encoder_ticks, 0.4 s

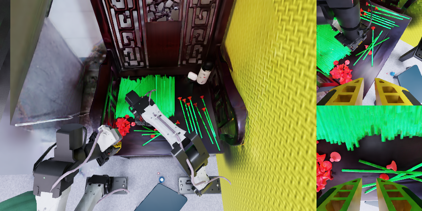R joints 40 116 96 -68 0 46, 302 30 89, 3 4 -100, -8 -100 -4, 18. L joints -6 52 71 -77 33 39, 172 121 281, 39 -58 -71, -82 -58 2, 13. Camera 75 -45 906, 36 1 -93, -1 -100 -2
2507,3368,3144,1278,2049,2566,18,1975,2637,2855,1170,2423,2487,13

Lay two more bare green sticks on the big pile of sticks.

2476,3302,3052,1311,2036,2265,18,1975,2637,2855,1170,2423,2487,13
